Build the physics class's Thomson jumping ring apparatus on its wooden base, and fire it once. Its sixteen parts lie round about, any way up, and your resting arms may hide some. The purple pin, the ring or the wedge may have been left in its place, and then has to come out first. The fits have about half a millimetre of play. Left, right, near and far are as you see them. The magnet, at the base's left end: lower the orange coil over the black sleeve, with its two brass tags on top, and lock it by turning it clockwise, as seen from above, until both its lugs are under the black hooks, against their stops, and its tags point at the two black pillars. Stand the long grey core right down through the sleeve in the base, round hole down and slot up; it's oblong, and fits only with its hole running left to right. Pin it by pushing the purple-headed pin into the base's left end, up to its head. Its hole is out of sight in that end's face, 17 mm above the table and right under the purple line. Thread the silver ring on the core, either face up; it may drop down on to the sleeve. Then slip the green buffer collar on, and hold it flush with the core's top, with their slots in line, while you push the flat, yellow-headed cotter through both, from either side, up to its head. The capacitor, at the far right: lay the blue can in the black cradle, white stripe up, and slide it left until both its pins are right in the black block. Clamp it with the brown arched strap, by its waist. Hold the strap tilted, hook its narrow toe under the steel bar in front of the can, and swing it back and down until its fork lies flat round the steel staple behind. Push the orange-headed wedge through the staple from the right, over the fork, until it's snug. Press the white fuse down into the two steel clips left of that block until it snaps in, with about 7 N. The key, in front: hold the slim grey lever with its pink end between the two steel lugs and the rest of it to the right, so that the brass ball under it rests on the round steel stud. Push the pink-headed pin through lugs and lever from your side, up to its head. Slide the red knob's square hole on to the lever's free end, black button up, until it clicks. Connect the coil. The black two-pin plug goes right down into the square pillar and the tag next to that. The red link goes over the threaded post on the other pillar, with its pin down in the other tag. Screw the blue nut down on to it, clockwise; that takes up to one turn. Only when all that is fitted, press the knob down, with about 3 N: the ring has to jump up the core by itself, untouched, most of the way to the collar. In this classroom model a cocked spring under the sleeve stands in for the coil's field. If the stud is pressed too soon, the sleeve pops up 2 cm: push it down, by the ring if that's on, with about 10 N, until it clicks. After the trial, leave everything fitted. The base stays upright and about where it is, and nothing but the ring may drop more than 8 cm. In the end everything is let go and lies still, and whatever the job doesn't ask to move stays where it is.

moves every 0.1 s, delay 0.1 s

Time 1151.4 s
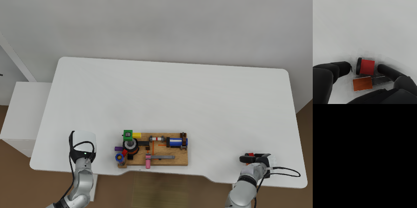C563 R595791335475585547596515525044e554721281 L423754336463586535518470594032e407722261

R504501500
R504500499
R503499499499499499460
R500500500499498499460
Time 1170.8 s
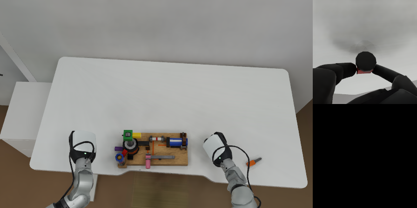C563 R560785347529580553422488561024e559717276 L423754336462586535518470594033e407722261

R500498502
hold
hold
hold
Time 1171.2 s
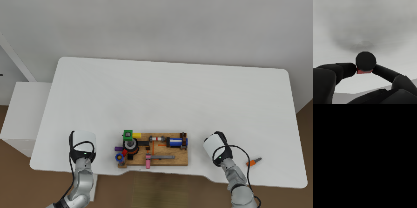C563 R560784347529579554422487561024e560715275 L423754336462586535518470594033e407722261

hold
R492488490498502508490
R485477480497505515490
R477475475495507521490
R472480476495508523490
R473486477493508522490
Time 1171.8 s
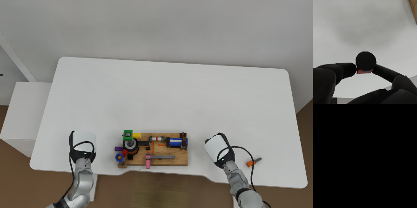C563 R556776341517585549430476567024e564708271 L423754336462586535518470594033e407722261

R474489477492508522490
R474491479492508522490
R475492480492509522490
R477493482492509521490
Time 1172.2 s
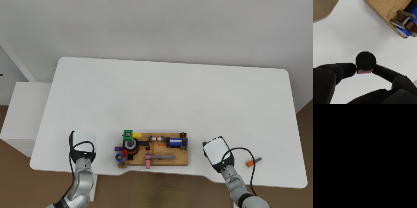C563 R549771334499591541447465577024e565702266 L423754336462586535518470594034e407722261

R476495484491508521490
R477497486491508521490
R478498487491508521490
R479500489491508521490
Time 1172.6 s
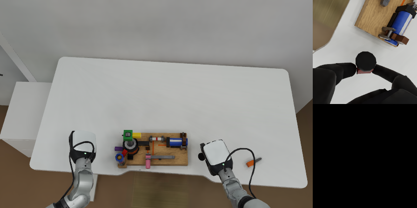C563 R542769330483592535463462584024e566700264 L423754336462586535518470594034e407722261

R479500491491507521490
R480502494491507521490
R480504495490507521490
R481506497490507521490
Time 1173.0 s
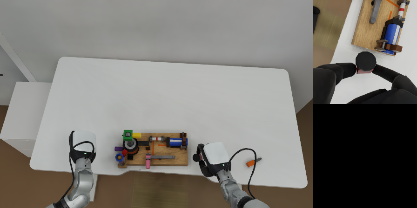C563 R535770329462588528482464591024e566701264 L423754336462586535518470594034e407722261

R483506499491508521490
R484508501491508521490
R484509502490508521490
R485513504490508520490
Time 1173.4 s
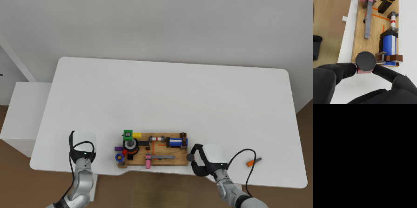C563 R531773329446581524497470595024e565705266 L423754336462586535518470594034e407722261

R486515505490509519490
R491511503493506513490
R493509503496504508490e498515499
R490509501497502506490e498514499
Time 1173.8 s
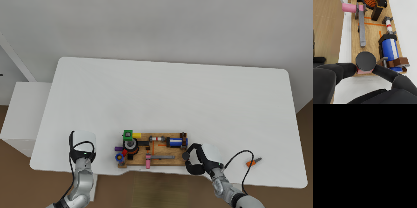C563 R527777331436573522509478597024e564711268 L423754336462586535518470594034e407722261

R492509503498502504490
R492507502498501504490
R494506500498501503490
R494504499
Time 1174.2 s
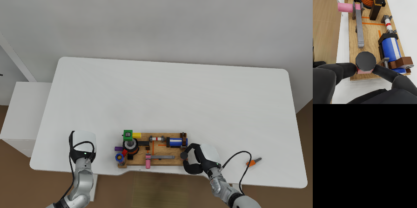C563 R525781333434571523513481597024e563715269 L423754336462586535518470594034e407722261

R492505498
R490506498
R491505498
R494503497
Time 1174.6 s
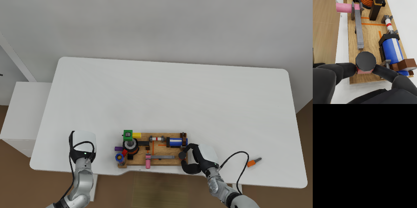C563 R523782333433571523513481597024e562717269 L423754336462586535518470594034e407722261

R496501497
R496501496
R495501496
R495501496
R496501496
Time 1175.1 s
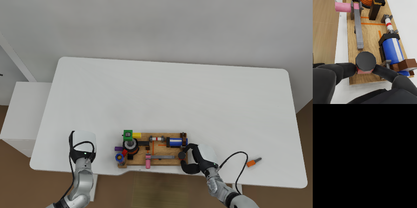C563 R523782333433571523514481597024e562717270 L423754336462586535518470594034e407722261

R497501497
R498500498
hold
hold
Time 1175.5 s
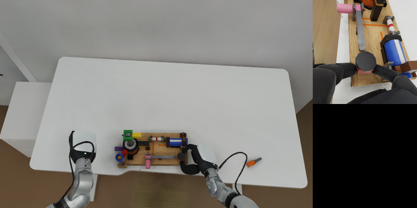C563 R522782332433570522513482597024e562717269 L423754336462586535518470594034e407722261

hold
hold
R498499500498499501490
R495498499496498503490
R496498499496498503490
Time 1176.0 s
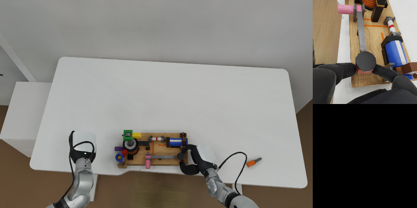C563 R521783331431570519511485598024e562717270 L423754336462586535518470594034e407722261

R496497502
R496498504
R495498504
R494498503
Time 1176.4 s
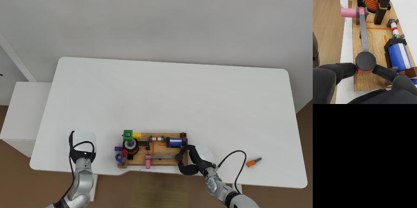C563 R520783331430570518511486598024e562717270 L423754336462586535518470594034e407722261

R494498503
R493498503
R493498503
R492498502
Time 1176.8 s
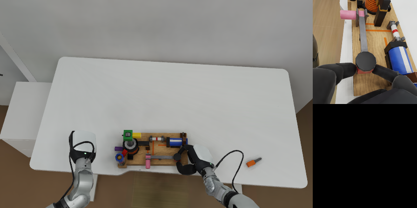C563 R518782332430570518511486598024e561717271 L423754336462586535518470594034e407722261

R492499502
R492499502
R492499502
R494499502
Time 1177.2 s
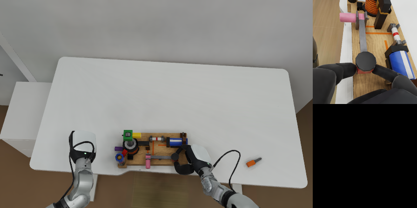C563 R516783332431570519512485598024e561718271 L423754336462586535518470594034e407722261

R493498501
R492497500
R491497499500499502490
R490496499500498503490
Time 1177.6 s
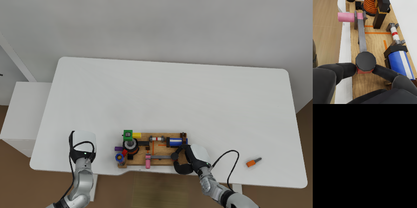C563 R515783332431570519512485598024e561718271 L423754336462586535518470594034e407722261

R490496500501498503490
R490496500500498503490
R491496500500498503490
R490496499500498503490
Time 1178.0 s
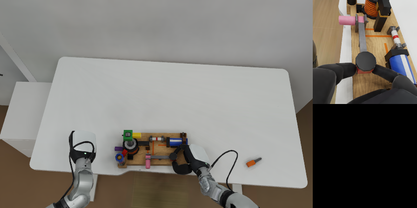C563 R514782332430569518512485598024e561718272 L423754336462586535518470594034e407722261

R493497500
R496498500500499501490
R496498500
R499499500500500500490
R502500501
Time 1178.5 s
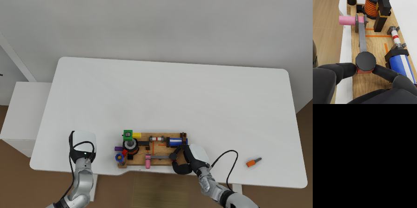C563 R514782332430569518511485598024e561718272 L423754336462586535518470594034e407722261

R502500501
hold
hold
hold
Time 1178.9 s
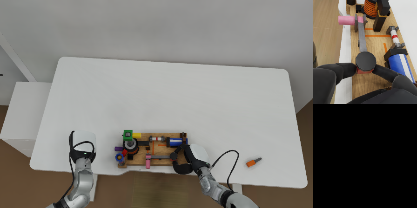C563 R515782332430569519512485598024e561718271 L423754336462586535518470594034e407722261

hold
R500500500500500499520
R501500500500500500520
R501500500500500500515
hold
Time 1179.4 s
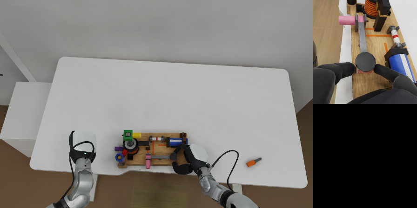C563 R515782332430569519512485598032e561718271 L423754336462586535518470594034e407722261

hold
hold
R506495499
R511490497
R518482496501499496500
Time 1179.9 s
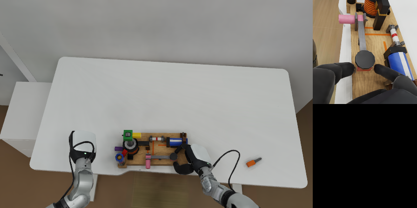C563 R518781332431570519511485598032e562715270 L423754336462586535518470594034e407722261

R522476495501498493500
R527479496501496487505
R528485497502494483505
R529491498502493480500
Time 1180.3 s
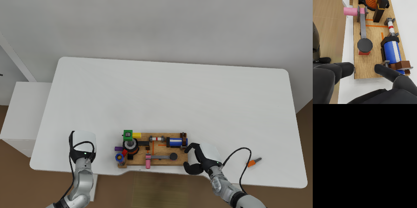C563 R528774330441579518505482598034e565706267 L423754336462586535518470594034e407722261

R532494497502493479500
R534497496502494479500
R535499496502494478500
R536500497502494478500
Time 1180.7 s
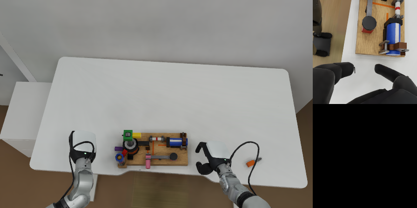C563 R541771329465592515491480598034e566699264 L423754336462586535518470594034e407722261

R537500498502495478500
R539501499502495477500
R540502499502495477500
R540502499503495477500
